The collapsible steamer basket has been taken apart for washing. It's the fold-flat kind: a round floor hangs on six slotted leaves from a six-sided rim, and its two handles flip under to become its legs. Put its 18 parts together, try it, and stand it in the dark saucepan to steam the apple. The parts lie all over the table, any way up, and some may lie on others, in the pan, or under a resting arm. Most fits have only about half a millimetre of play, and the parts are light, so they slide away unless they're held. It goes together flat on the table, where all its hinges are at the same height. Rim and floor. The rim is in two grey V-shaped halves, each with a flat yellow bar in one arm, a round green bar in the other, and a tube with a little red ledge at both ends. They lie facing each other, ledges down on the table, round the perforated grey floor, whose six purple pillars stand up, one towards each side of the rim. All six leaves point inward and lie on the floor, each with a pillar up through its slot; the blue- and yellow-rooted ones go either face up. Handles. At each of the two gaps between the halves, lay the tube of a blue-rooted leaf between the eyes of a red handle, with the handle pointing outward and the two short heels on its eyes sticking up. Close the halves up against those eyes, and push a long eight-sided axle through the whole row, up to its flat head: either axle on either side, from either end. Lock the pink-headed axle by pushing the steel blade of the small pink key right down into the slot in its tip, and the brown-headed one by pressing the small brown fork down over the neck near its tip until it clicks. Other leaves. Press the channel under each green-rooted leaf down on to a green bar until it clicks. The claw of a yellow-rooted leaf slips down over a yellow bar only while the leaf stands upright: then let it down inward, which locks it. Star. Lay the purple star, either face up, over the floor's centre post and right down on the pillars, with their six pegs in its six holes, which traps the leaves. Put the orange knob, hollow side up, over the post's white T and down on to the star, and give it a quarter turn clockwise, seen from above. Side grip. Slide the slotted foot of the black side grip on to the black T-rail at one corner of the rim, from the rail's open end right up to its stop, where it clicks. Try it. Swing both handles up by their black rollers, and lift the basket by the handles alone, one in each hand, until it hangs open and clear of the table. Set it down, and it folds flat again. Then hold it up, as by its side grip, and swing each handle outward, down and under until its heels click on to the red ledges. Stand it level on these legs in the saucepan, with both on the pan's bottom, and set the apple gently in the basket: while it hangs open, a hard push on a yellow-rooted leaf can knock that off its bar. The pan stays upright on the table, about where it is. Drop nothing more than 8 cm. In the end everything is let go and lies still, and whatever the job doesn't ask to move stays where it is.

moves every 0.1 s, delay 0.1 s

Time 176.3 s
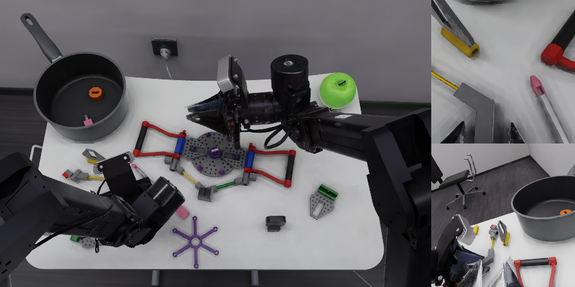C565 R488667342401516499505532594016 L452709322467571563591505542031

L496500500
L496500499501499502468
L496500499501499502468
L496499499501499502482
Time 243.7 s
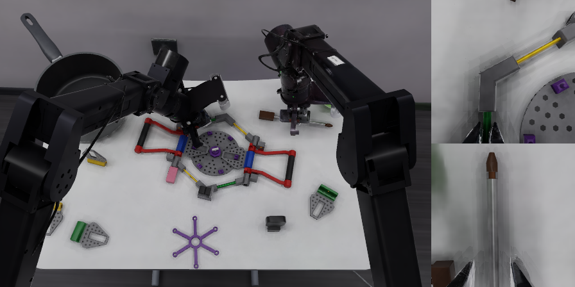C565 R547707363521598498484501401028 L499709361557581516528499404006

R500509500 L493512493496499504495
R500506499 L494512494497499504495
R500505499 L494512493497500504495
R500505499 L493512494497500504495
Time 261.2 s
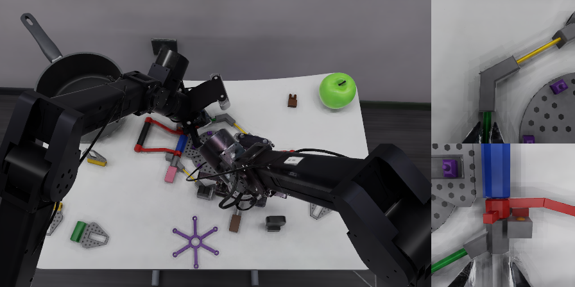C565 R514708320502597522597503477028 L499709361556581515528499404006

R505500498 L493511494497499504495
R505500498 L494511494497499504495
R505500498 L493511494497499504495
R500500484 L493511494497499504495
R496501470499501498500 L493512494497500504495
R496500472 L493512494497500504495
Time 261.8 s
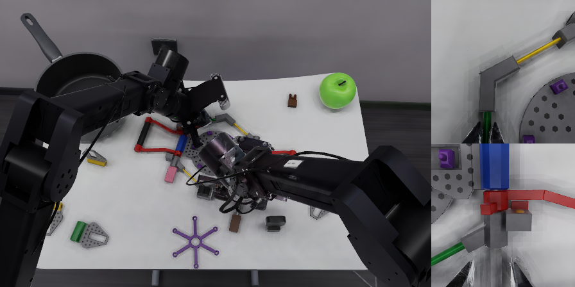C565 R513709314502598521598502478029 L499709361556581515528499404006

R497500474500503498500 L493511494497499504495
R499500474500504498500 L493511494497499504495
R499500475501503498500 L493511494497499504495
R501499485501503498500 L493511494497499504495
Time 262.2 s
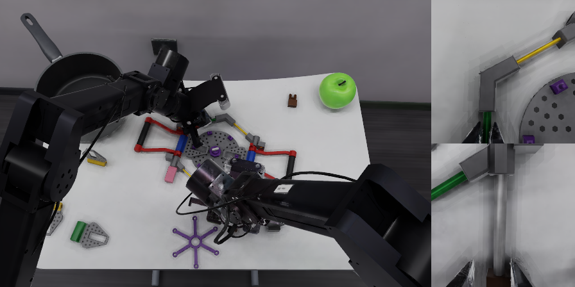C565 R510709304502598520597502477029 L499709361556581515528499404006

R502499489501503498500 L493512494497499504495
R502499488501502498500 L493512494497499504495
R503499488501502497500 L493511494497500504495
R503499489501502497500 L493511494497500504495
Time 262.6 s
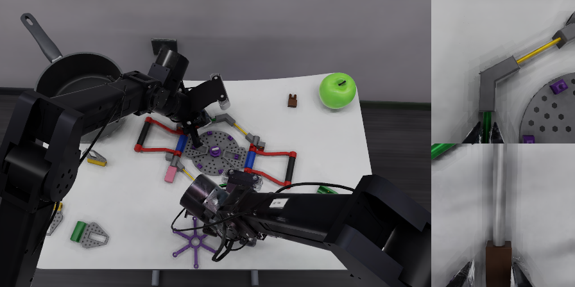C565 R508709300502598520597502476029 L499709361556581515528499404006

R504499492501502497500 L494511494497499504495
R505499492501502497500 L493511494497499504495
R505499492501502497500 L493512494497499504495
R505499492 L494511494497500504495
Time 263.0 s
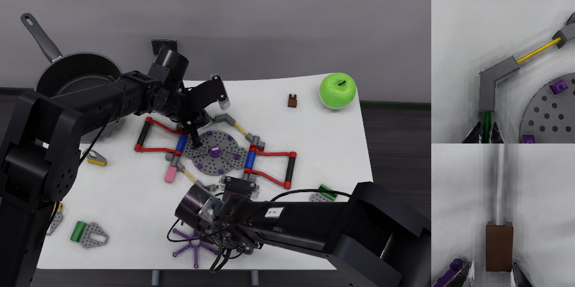C565 R507709297503598520597502475029 L499709361556581515528499404006

R506499494 L493511494497499504495
R507499497 L493511494497499504495
R507499499 L493511494497499504495
R507499500501501497495 L493511494497500504495
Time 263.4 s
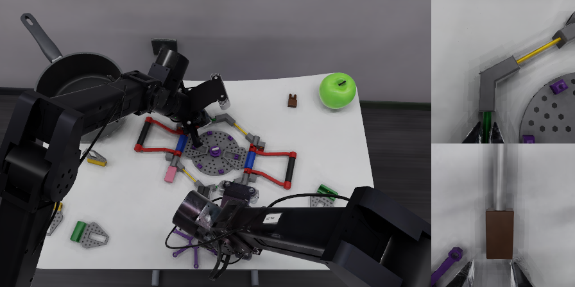C565 R507709295503598520597502475029 L499709361556581515528499404006

R507499500501501497495 L493512494497500504495
R507499500501501497495 L494512494497499504495
R507499500501501498495 L493511494497499503495
R507499500501501498495 L493511494497499503495
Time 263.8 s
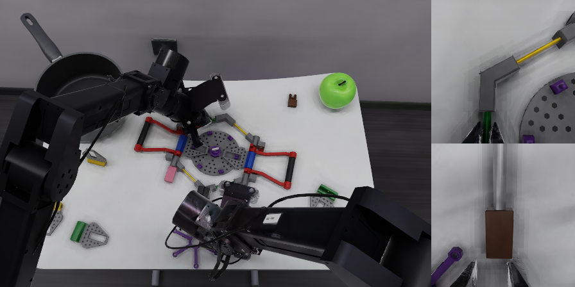C565 R507709295503598520597502475022 L499709361557581515528499404006

R507499500501501498495 L493512494497499504495
R506499500501501498495 L494511494497499504495
R506499500501500497495 L493511494497500504495
R506499500501501497495 L493511494497500504495
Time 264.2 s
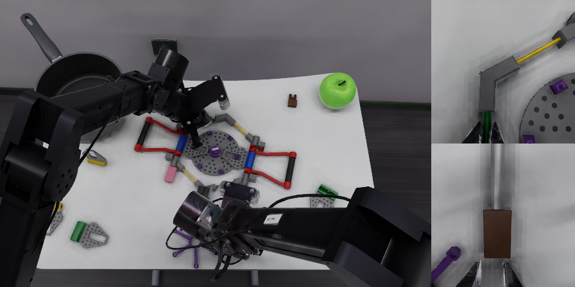C565 R507709295503598520597502475016 L499709361557581515528499404006

R506499501501501498495 L494511494497499504495
R506499501501501497495 L493512494497499504495
R506499500501501497495 L493512494497499504495
R506499500501501497495 L493511494497499504495
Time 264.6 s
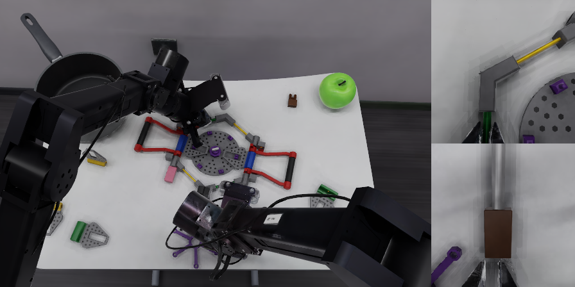C565 R507709295503598520597502475008 L499709361557581515528499404006

R507500500501501497495 L493511494497499504495
R507499500 L493511494498500504495
R507499500 L493511494498500504495
R507500500 L493511494497499504495
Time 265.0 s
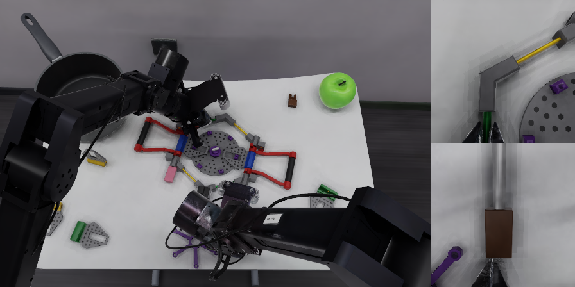C565 R507709295503598520597502475000 L499709361557581515528499404006

R507500500 L494511494497499504495
R507499500 L493511494497499504495
R507499500 L493511494497499504495
R507500500 L493511494497499504495
R507499500 L493511494497499504495
R507499500 L494511494497500504495
R507500500 L493511494497500504495
R507499500 L494511494497500504495
R507499500 L494511494497499504495
R507500500 L494511494497499503495
R507500500 L494510494497499503495
R507499500 L494510494498500503495
R507499500 L494511494498500504495
R507499500 L494511494497499504495
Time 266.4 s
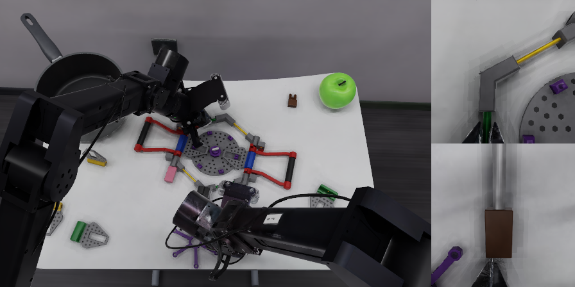C565 R507709295503598520597502475000 L499709361557581515528499404006

R507500500 L494511494497499504495
R507500500 L494510494497499503495
R505499500 L494511494497500503495
R505499500 L494510494497500503495
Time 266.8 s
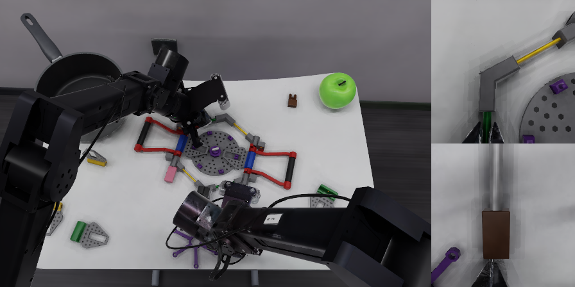C565 R508709295504598520597501474000 L499709361557581515528499404006

R505499500 L494511494497499504495
R504499501 L494511494497499504495
R504499500 L494511494497499504495
R504499500 L494510494497500503495
R504499501 L494510494497500503495
R505499501 L494511494497500504495
R505499501 L494511494497499504495
R504499501 L494511494497499504495
R505499503 L494510494497499503495
R507499505 L494511494497500503495
R505499505 L494510494497500504495
R502499505 L494511494497499504495
R502499505 L494511494497499504495
R504500505 L494510494497500503495
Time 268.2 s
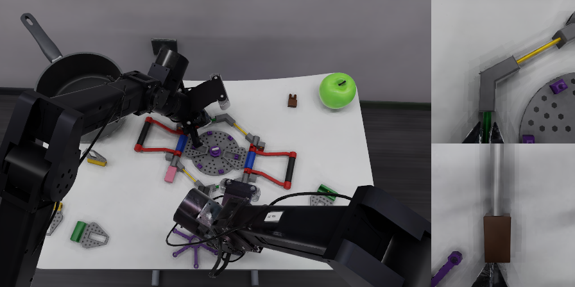C565 R507709296503598521597502474000 L499709361557581515528499404006

R507501504 L494510494497500503495
R507501504 L494511494497499504495
R508501504 L494511494497499504495
R508501504 L494511494497499504495
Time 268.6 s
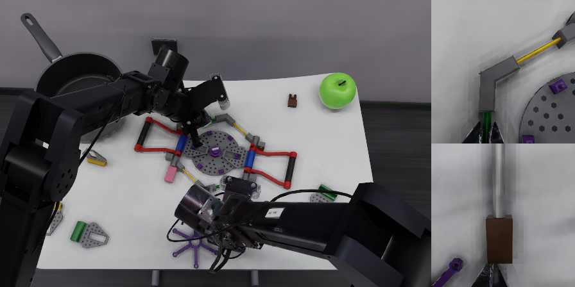C565 R508709298504598521597502474000 L499709361557581515528499404006

R507501505 L494510494498500503495
R506500505 L494510494497500503495
R505500506 L494510494497500503495
R503500507 L494511494497499504495
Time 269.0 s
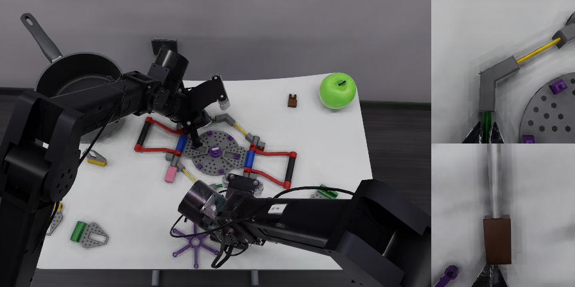C565 R509709299504598520597501474000 L499709361557581515528499404006

R503500508 L494511494497499504495
R503500507 L494511494497499504495
R504500506 L494510494497500503495
R505500506 L494510494497500503495
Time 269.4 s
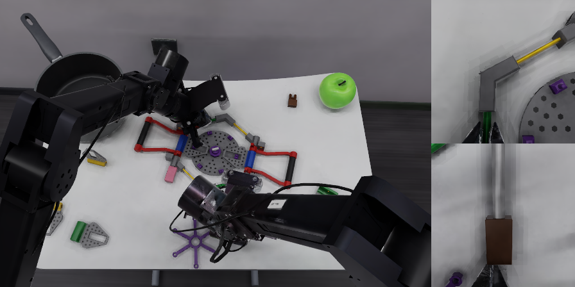C565 R509709300504598520597501475000 L499709361557581515528499404006

R506500508 L494511494497499504495
R507500509 L494511494497499504495
R509500510503500498500 L494510494497499504495
R509499511503501498500 L494511494497500503495
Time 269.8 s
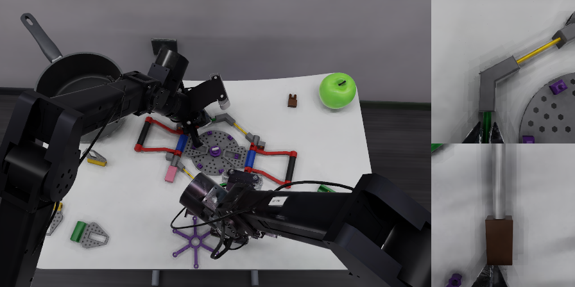C565 R509709301503598518597501476000 L499709361557581516528499404006

R500500500500500500500 L494511493497500503495
R500500500 L494510493497500504495
L494511493497500504495
L494511493497500504495
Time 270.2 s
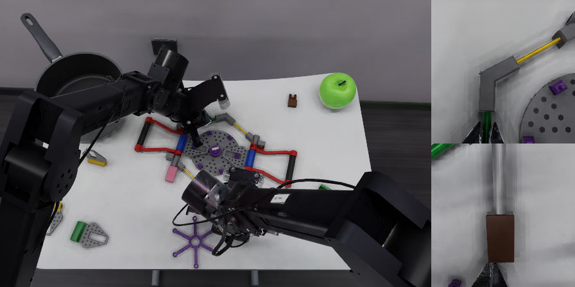C565 R509709302503598518597502475000 L499709361557581516529499404006

L494511493497500504495
L494511493497500504495
R503500502502501498500 L494511493497500504495
R505500504503501496500 L494511493497500503495
R505500505503501497500 L494511493497500503495
R504500504 L494511493497500504495
R504500503 L494511493497500504495
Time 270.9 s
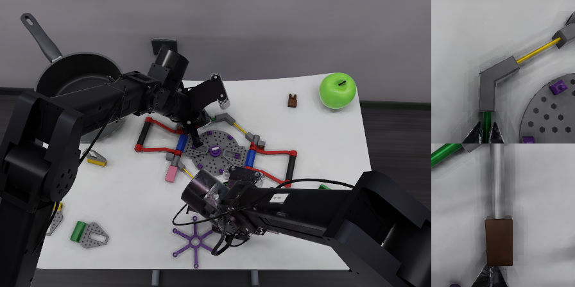C565 R510709303504598520597501475000 L499709361557581516529499404006

R506500503 L494511493497500504495
R506500504 L494511493497500504495
R506500503 L494511493497500504495
R505499504 L494511493497500503495
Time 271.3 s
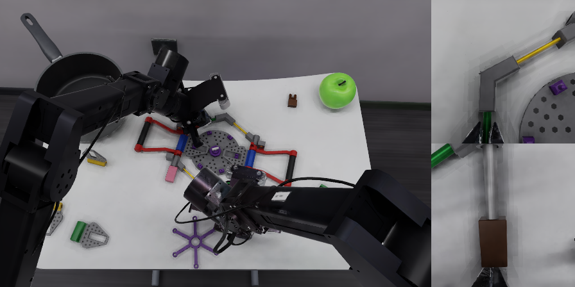C565 R512710304505598520597500475000 L499709361557581516529499404006

R504499504 L494510493497500503495
R501499505 L494511493497500504495
R499499505 L494511494497500504495
R498499505 L494511493497500504495
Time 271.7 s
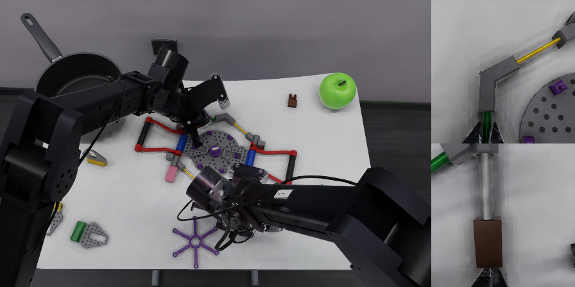C565 R512709305505598520597501475000 L499709361556581516529499404006

R499500505 L494511493497500504495
R502500506 L494511493497500504495
R504500508 L494511493497500503495
R505500508 L494511493497500503495
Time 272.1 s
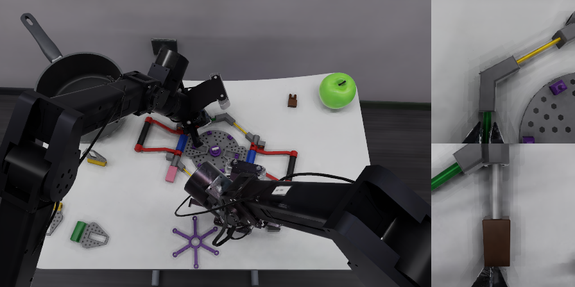C565 R511709307505598520597501474000 L499709361557581516529499404006

R504500508 L494510493497500504495
R504500508 L494511494497500504495
R504501508 L494511493497500504495
R504501507 L494511493497500504495
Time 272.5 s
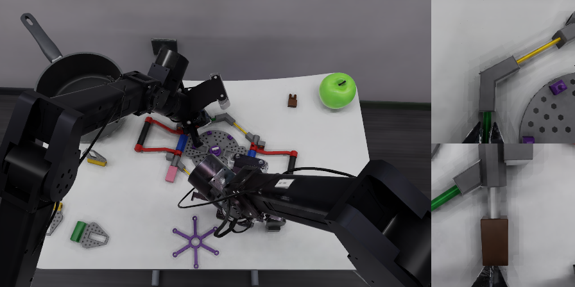C565 R513709310505598521597501474000 L499709361556581516529499404006

R504500507 L494511493497500503495
R504500507 L494510493497500503495
R503501505 L494511493497500504495
R502501505 L494511494497500504495
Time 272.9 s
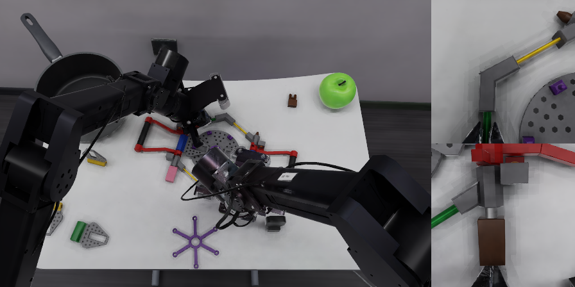C565 R514709312505598521597500474000 L499709361557581516529499404006

R502500507501500499500 L494511493497500504495
R502499508 L494511493497500504495
R503499508 L494511493497500503495
R504499508502500499500 L494511493497500503495
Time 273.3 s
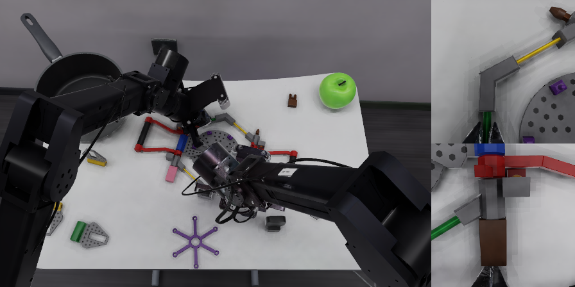C565 R514709314505598520597500475000 L499709361556581516529499404006

R503499508503501499500 L494511494497500504495
R503499508504501499500 L494511493497500504495
R503499508504501499500 L494511493497500504495
R503499508504501499500 L494511493497500504495
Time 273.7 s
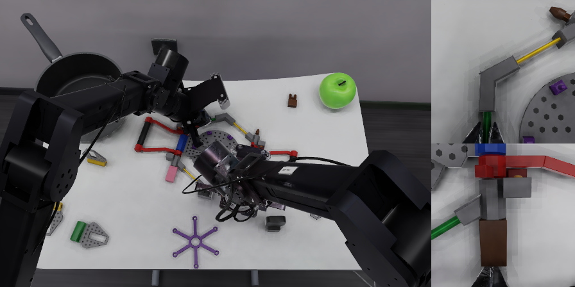C565 R514709314504598520597500476000 L499709361556581516529499404006

R503499508504501499500 L494511493497500503495
R503499508504501499500 L494511493497500503495
R503498508504502499500 L494511493497500504495
R503498508504502498500 L494510493497500504495
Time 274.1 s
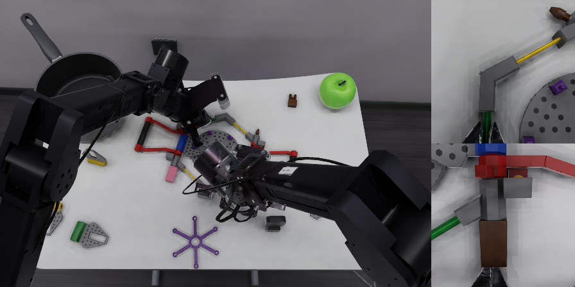C565 R514709314504598520597501476000 L499709361556581516529499404006

R503498508504502498500 L494511494497500504495
R504498508503501498500 L494511493497500504495
R503498508504501498500 L494511493497500503495
R503498508504501499500 L494511493497500503495
R503498508504502499500 L494511493497500504495
R503498508504502499500 L494511493497500504495
R503498508504501499500 L494511493497500504495
R503498508504501499500 L494511493497500504495
R503498508504501499500 L494511493497500503495
R503498508504502499500 L494511493497500503495
R503498508504502499500 L494511493497500504495
R503498508504502499500 L494511493497500504495
R503498508504501498500 L494511493497500504495
R503498508504501498500 L494511493497500503495
R503498508504501498500 L494510493497500503495
R503498508504501499500 L494511493497500504495
R503498508504501499500 L494511493497500504495
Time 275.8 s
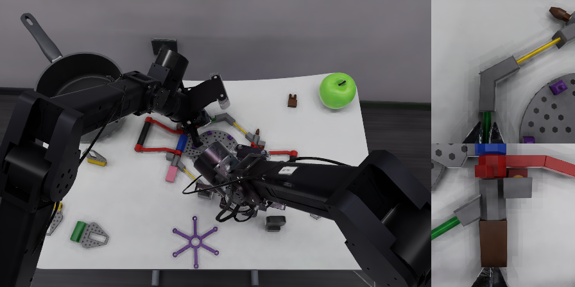C565 R514709314505598520597500476000 L499709361556581516529499404006

R503498507503501499500 L494511493497500504495
R503498507503501499500 L494511493497500504495
R503498507503501499500 L498503497499500501495
R502498507503501499500 L502496501501501499495
R502498506503501499500 L502497500
R502498506503501499500 L502498499
